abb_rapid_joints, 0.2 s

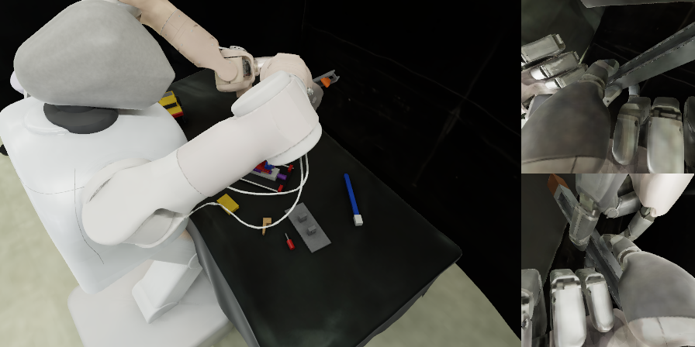R joints 130 -18 -47 90 41 -38 -28, 568 -8 284, 33 77 -55, -31 64 70, 20, tips -43 -82 197, -41 -110 196, -22 -78 97, -3 -80 91, 16 -85 80. L joints 120 -27 -43 98 -31 -43 -21, 567 0 273, 36 -63 -69, 92 38 13, 30, tips -44 78 196, -43 117 196, -25 78 97, -3 80 93, 15 86 83. Camera -18 -594 950, 36 49 -79, 80 -61 -1
T_ROB_R: MoveAbsJ [129.5,-17.9,-46.5,89.6,41.1,-38.0,-28.3], vmax, fine, tool0;
T_ROB_R: g_MoveTo 20.1;
T_ROB_R: Set_thumb [-43.5,-82.3,197.2];
T_ROB_R: Set_index [-41.2,-110.1,196.2];
T_ROB_R: Set_middle [-21.8,-78.3,97.3];
T_ROB_R: Set_ring [-2.6,-79.6,90.7];
T_ROB_R: Set_little [15.7,-85.5,80.2];
T_ROB_L: MoveAbsJ [120.0,-26.5,-42.7,97.8,-31.0,-43.4,-20.8], vmax, fine, tool0;
T_ROB_L: g_MoveTo 29.9;
T_ROB_L: Set_thumb [-44.0,77.6,195.6];
T_ROB_L: Set_index [-42.8,116.7,196.2];
T_ROB_L: Set_middle [-24.6,78.4,97.5];
T_ROB_L: Set_ring [-2.9,80.1,93.4];
T_ROB_L: Set_little [15.0,85.5,82.9];

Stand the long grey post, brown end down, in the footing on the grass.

T_ROB_R: g_MoveTo 4.7;
T_ROB_R: Set_thumb [-43.7,-81.9,197.3];
T_ROB_R: Set_index [-41.4,-110.5,196.4];
T_ROB_L: MoveAbsJ [120.0,-26.6,-42.4,97.7,-30.5,-42.7,-20.8], vmax, fine, tool0;
T_ROB_L: g_MoveTo 12.3;
T_ROB_L: Set_thumb [-41.2,82.8,193.4];
T_ROB_L: Set_index [-40.7,110.4,194.0];
T_ROB_L: Set_middle [-24.7,78.4,97.4];
